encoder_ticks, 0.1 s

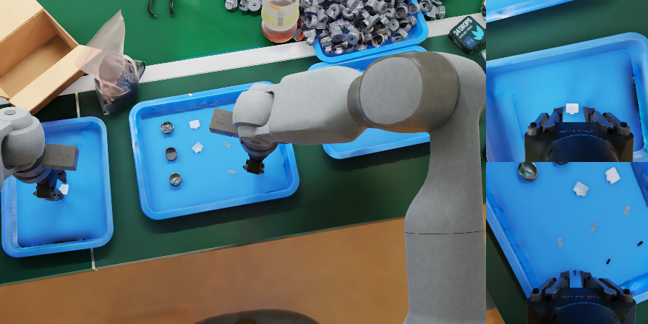R joints -143 -88 61 87 108 -36 -6, 443 -63 14, 0 -1 -100, 93 -37 1, 18. L joints 146 38 -66 -88 -26 16 47, 442 350 14, -2 0 -100, -98 18 2, 34. Camera 90 12 1250, 28 -3 -96, -12 -99 0
424,1048,2740,3034,3275,1639,1974,18,3708,2485,1293,1044,1755,2226,2578,34

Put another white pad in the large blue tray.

424,1048,2740,3034,3275,1639,1974,19,3708,2485,1292,1044,1755,2226,2578,31
